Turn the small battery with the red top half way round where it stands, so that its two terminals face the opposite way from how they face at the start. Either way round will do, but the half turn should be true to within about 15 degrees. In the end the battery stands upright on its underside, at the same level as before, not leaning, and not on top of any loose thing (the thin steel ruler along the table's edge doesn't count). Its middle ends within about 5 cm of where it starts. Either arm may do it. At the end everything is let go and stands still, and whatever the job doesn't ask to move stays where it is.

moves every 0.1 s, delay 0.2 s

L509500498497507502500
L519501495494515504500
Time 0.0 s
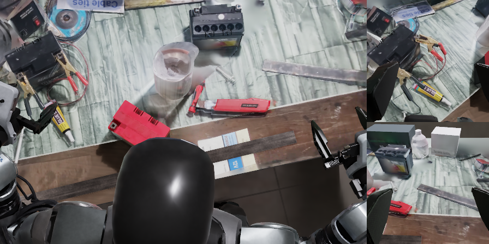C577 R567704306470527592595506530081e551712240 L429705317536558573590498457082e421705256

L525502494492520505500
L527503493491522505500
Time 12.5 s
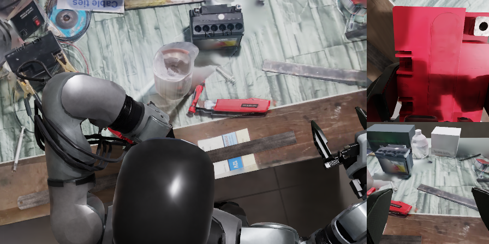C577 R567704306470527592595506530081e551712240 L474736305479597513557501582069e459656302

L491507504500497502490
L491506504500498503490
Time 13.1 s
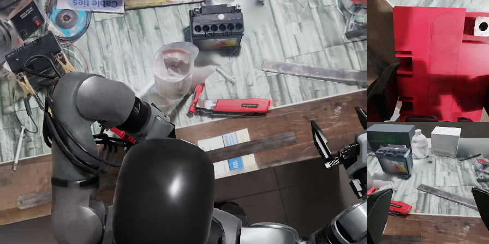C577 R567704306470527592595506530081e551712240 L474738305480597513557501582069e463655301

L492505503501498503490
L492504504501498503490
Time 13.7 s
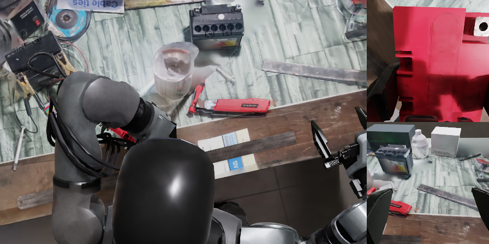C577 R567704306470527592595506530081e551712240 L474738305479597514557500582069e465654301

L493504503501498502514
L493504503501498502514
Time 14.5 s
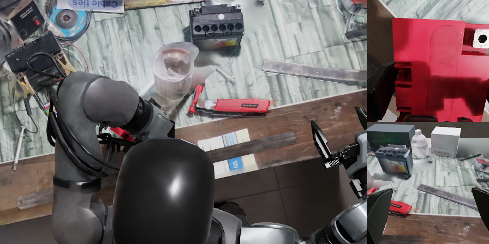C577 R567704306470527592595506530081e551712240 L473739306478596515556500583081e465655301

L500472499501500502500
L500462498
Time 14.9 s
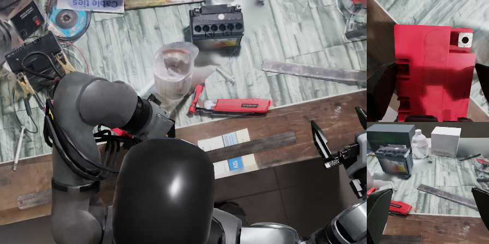C577 R567704306470527592595506530081e551712240 L473733308477596517556499583081e464650298

L499456496
L500472496e494478479
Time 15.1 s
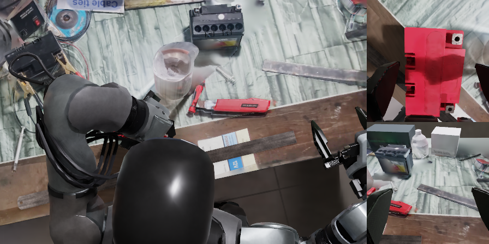C577 R567704306470527592595506530081e551712240 L473726308476595517556499583081e462644295

L501489497e500490490
L499500497
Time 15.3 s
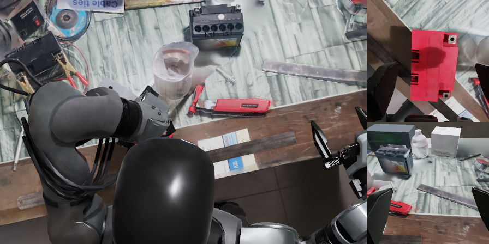C577 R567704306470527592595506530081e551712240 L472719307475595517554499584081e460639291

hold
hold
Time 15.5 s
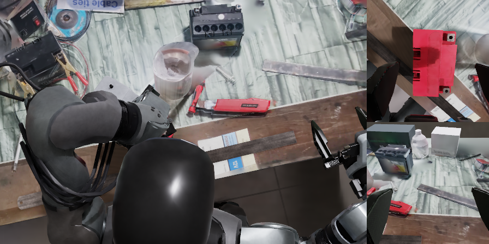C577 R567704306470527592595506530081e551712240 L473716307475595517556500583081e460637288

hold
hold
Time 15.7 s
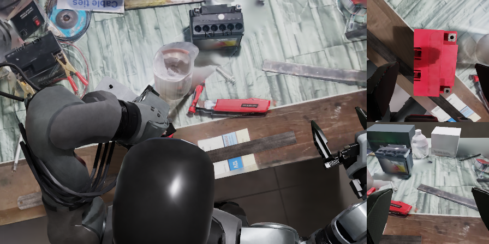C577 R567704306470527592595506530081e551712240 L472716307475595517556500583081e460637288

hold
hold
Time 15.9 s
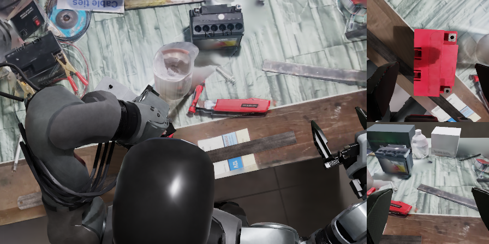C577 R567704306470527592595506530081e551712240 L472716307475595516556500583081e460637288

hold
hold
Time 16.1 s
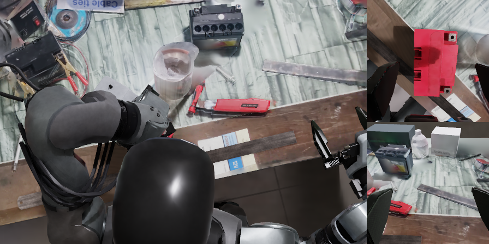C577 R567704306470527592595506530081e551712240 L472716307475595516556500583081e460637288

hold
hold
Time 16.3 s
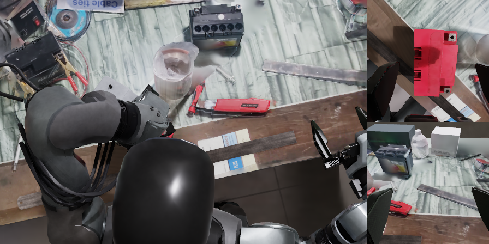C577 R567704306470527592595506530081e551712240 L472716307475595516556500583081e460637288

hold
hold
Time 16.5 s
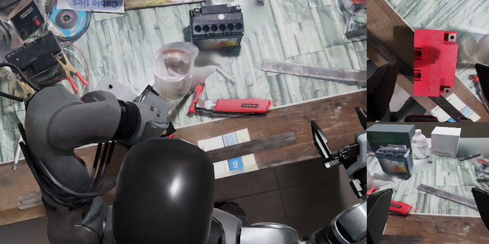C577 R567704306470527592595506530081e551712240 L472716307475595517556500583081e460637288

hold
hold
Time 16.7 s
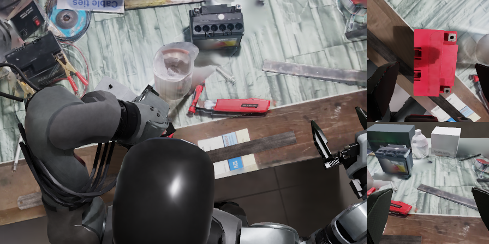C577 R567704306470527592595506530081e551712240 L472716307475595517556500583081e460637288

done
